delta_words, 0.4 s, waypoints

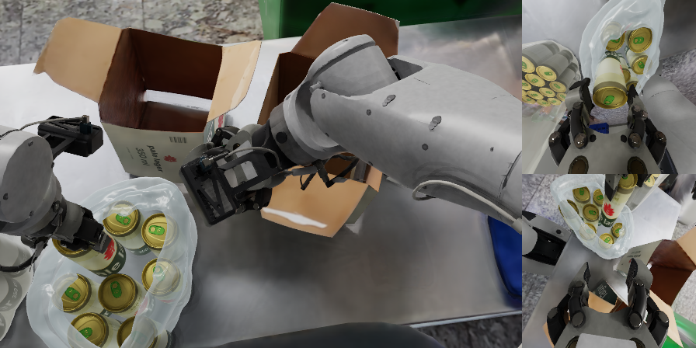R -69 631 216, -70 69 -18, -47 -25 85, 66. L -234 650 158, 1 100 0, 97 -1 -25, 61. Camera 912, 0 94 35, 100 0 0

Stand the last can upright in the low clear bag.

R right 17 down 1 away 15 tipaway 3 ccw 4 tipright 4 close 1 L left 2 down 24 near 2 tipaway 0 close 28
